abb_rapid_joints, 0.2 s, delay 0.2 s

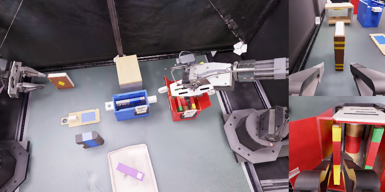R joints -26 -5 38 -16 64 71, 166 -258 87, 17 -18 -97, 0 98 -18, 11. L joints 102 24 34 -70 75 148, 333 334 62, 0 -94 -34, -100 0 -2, 42. Camera -122 -38 732, 43 -6 -90, -14 -99 0
T_ROB_R: MoveAbsJ [-26.2,-5.2,37.6,-16.2,63.6,71.1], vmax, fine, tool0;
T_ROB_R: g_MoveTo 10.7;
T_ROB_L: MoveAbsJ [101.6,24.4,34.4,-70.0,75.3,148.2], vmax, fine, tool0;
T_ROB_L: g_MoveTo 41.6;

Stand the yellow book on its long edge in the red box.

T_ROB_R: MoveAbsJ [-26.2,-5.5,37.2,-16.3,64.0,71.2], vmax, fine, tool0;
T_ROB_R: g_MoveTo 0.0;
T_ROB_L: g_MoveTo 42.5;
